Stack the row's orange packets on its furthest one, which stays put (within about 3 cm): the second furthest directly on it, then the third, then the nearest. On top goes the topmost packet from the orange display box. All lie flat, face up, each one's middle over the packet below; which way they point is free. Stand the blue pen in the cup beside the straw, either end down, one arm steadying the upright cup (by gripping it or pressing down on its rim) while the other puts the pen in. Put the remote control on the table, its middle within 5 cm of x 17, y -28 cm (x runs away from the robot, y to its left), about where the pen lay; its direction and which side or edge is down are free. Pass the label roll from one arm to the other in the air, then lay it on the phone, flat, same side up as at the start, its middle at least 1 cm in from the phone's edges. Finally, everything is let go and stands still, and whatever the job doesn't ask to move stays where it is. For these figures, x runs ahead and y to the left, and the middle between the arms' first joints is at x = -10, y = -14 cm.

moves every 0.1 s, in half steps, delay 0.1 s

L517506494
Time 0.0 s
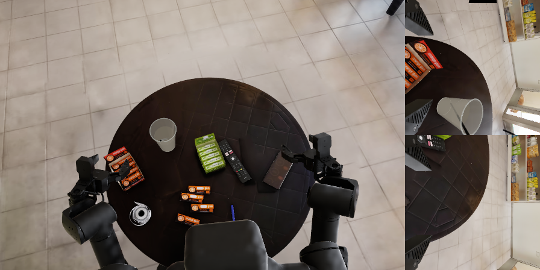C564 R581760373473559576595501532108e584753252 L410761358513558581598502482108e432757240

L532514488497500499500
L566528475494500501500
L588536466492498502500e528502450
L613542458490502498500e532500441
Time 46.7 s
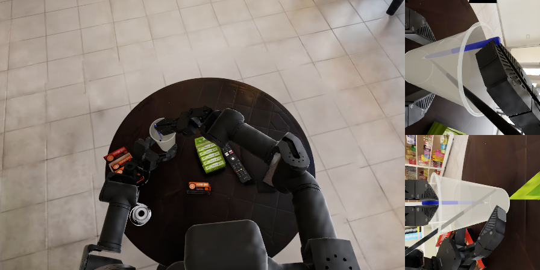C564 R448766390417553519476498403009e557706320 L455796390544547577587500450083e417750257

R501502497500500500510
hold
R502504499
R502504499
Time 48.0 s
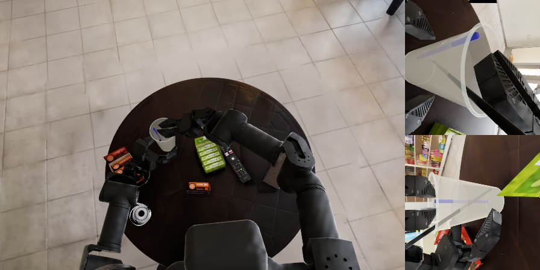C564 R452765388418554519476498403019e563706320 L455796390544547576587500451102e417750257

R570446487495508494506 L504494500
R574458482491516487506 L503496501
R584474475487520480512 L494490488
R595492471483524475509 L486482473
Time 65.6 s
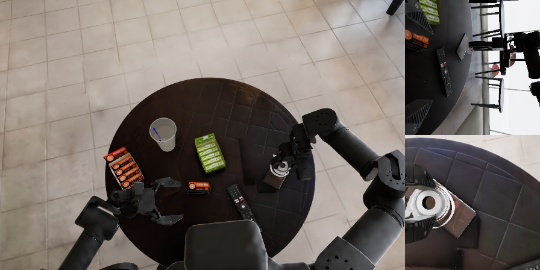C564 R576791356500600501400500491046e615696302 L481768316595531509510500400108e391734234

hold
R500514500
R501528502
R502530499
R502526499
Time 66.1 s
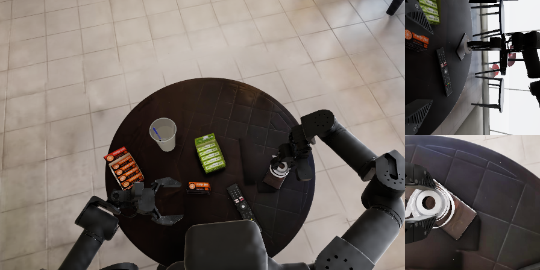C564 R576794357500600501400500491046e615697302 L481768316595531509510500400108e391734234

R501522502
R500520500
R500510500500500500531
R500504500499500498531
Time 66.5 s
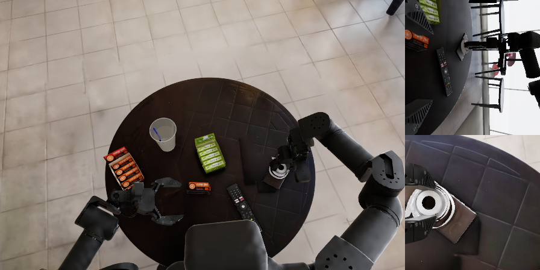C564 R576798356500600500400500491046e614699303 L481768316595531509510500400108e391734234

R501500502500500500528
R500500500500500500514
hold
hold
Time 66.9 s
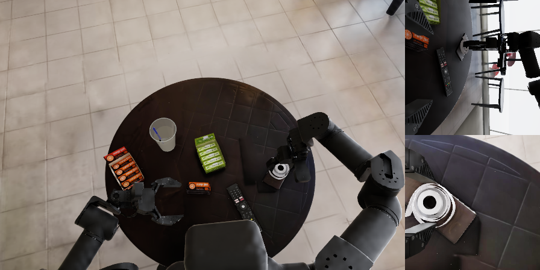C564 R576799357500600500400500490075e613699303 L481768316595531509510500400108e391734234

hold
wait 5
R500486500500500500527
R500470500500500500527
R497440504501500502526
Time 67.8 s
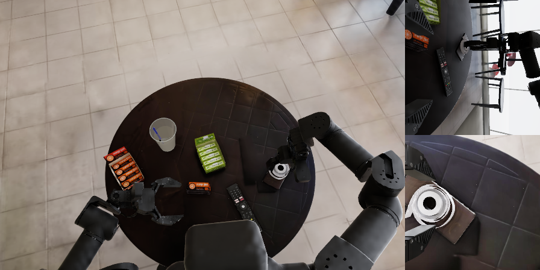C564 R576797356501600500400501491087e614698303 L481768316595531509510500400108e391734234

R497418504501500502514
R500410504502500499506
R499412503
R497436504
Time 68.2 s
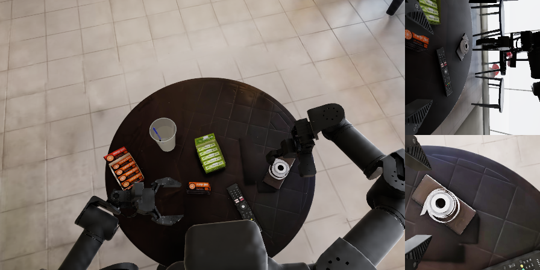C564 R576781356501600500400501492108e617693301 L481768316595531509510500400108e391734234

R500458504
R500480500
R498492501
hold
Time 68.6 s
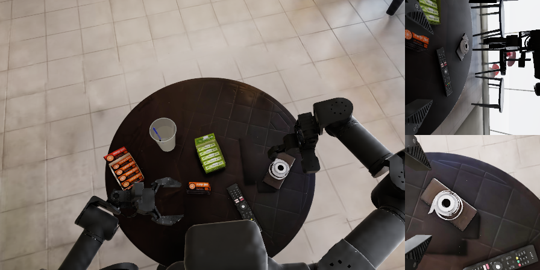C564 R576774357501600500400501492108e618689301 L481768316595531509510500400108e391734234

hold
hold
hold
hold
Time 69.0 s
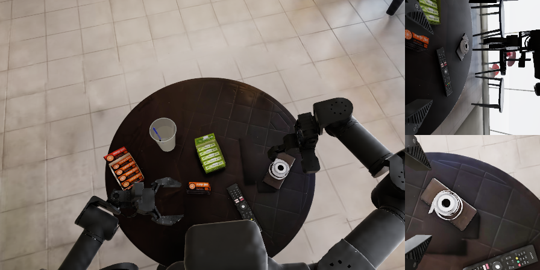C564 R576774357501600500400501492108e618689301 L481768316595531509510500400108e391734234

hold
hold
hold
hold
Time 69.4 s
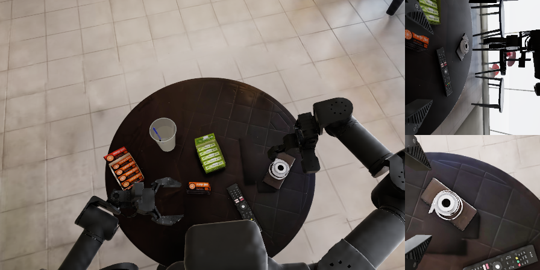C564 R576774357501600500400501492108e618689301 L481768316595531509510500400108e391734234

hold
hold
hold
hold
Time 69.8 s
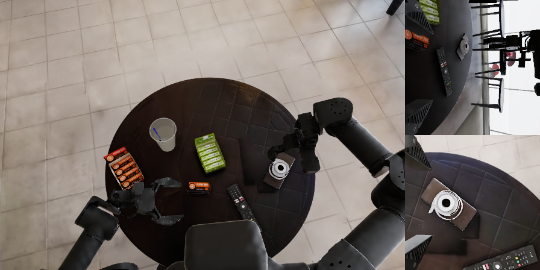C564 R576774357501600500400501491108e618689301 L481768316595531509510500400108e391734234

done
